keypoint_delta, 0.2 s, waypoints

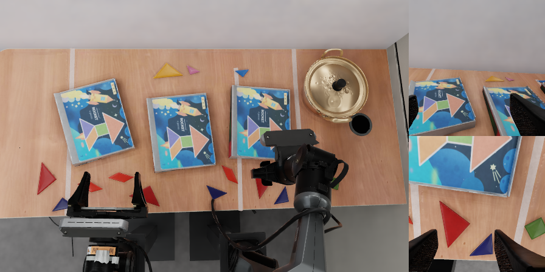R 234 782 57, 1 100 -2, 100 0 7, 59. L -145 696 39, 3 20 98, 100 -10 -1, 100. Camera 853, 7 98 19, 100 -7 0

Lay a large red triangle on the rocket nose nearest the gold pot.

R487533484494499492501501507 L500500500
